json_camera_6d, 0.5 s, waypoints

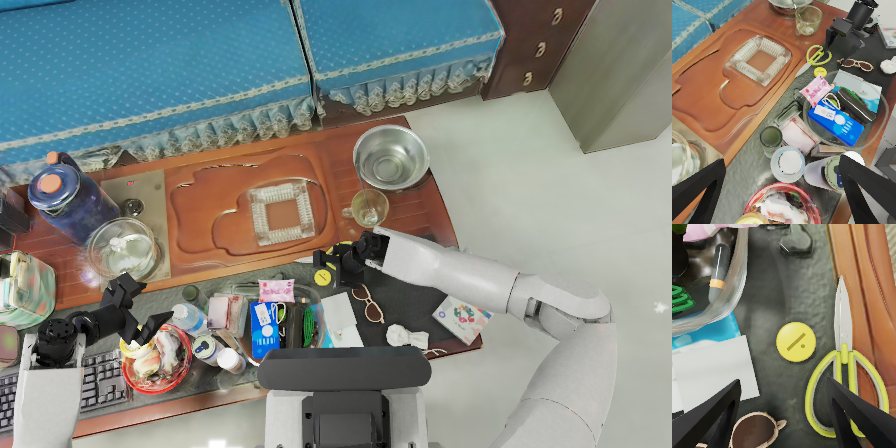R 1 135 1294, -44 40 80, -5 -90 42, 68. L -382 163 1018, 53 -21 82, 72 63 -30, 90. Camera 1307, -2 -41 -91
{"right": {"position": [0.001, 0.135, 1.294], "rotation": [-0.896, -0.150, -0.418, -0.047, -0.904, 0.425], "gripper": 0.068}, "left": {"position": [-0.382, 0.163, 1.018], "rotation": [0.450, -0.750, -0.484, 0.719, 0.626, -0.301], "gripper": 0.090}}

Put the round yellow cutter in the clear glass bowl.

{"right": {"position": [-0.009, 0.128, 1.304], "rotation": [-0.896, -0.099, -0.434, -0.099, -0.906, 0.411], "gripper": 0.068}, "left": {"position": [-0.383, 0.163, 1.019], "rotation": [0.449, -0.752, -0.482, 0.722, 0.624, -0.300], "gripper": 0.089}}
